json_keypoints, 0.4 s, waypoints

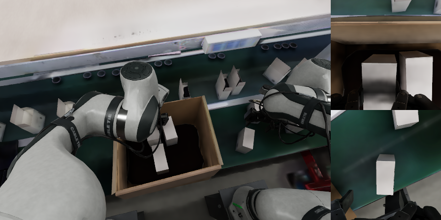R 289 -401 183, -12 9 -99, -52 -85 -1, 81. L 362 50 229, -2 -2 -100, -1 -100 2, 48. Camera 127 42 852, 44 -9 -89, -21 -98 0
{"right": {"points": [303.3, -411.5, 301.2, 314.8, -357.6, 183.3, 262.3, -443.7, 182.0]}, "left": {"points": [364.6, 51.4, 348.7, 361.6, 15.3, 229.2, 362.5, 83.7, 228.2]}}

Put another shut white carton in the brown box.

{"right": {"points": [301.2, -415.4, 294.1, 312.3, -363.8, 175.2, 260.9, -449.8, 175.4]}, "left": {"points": [363.6, 48.2, 342.4, 364.1, 14.0, 222.3, 364.3, 82.8, 222.4]}}
